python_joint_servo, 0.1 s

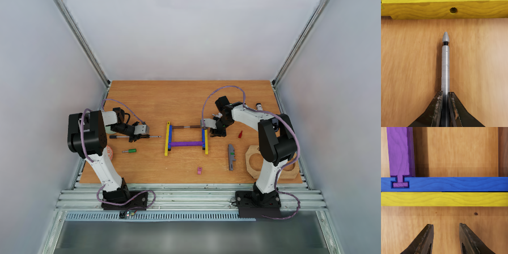R joints 22 109 72 -44 -19 -66, 327 -113 48, 0 37 -93, 100 -1 0, 25. L joints 10 115 62 -43 44 102, 327 244 19, 6 -69 -72, -100 -2 -6, 7. Camera -107 4 858, 51 0 -86, 0 -100 0
right.servo_j([0.388, 1.905, 1.262, -0.774, -0.337, -1.159])
right.gripper.move(0.025)
left.servo_j([0.179, 2.005, 1.088, -0.744, 0.766, 1.789])
left.gripper.move(0.007)

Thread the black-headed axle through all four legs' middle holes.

right.gripper.move(0.024)
left.servo_j([0.179, 2.007, 1.077, -0.782, 0.783, 1.779])
left.gripper.move(0.000)
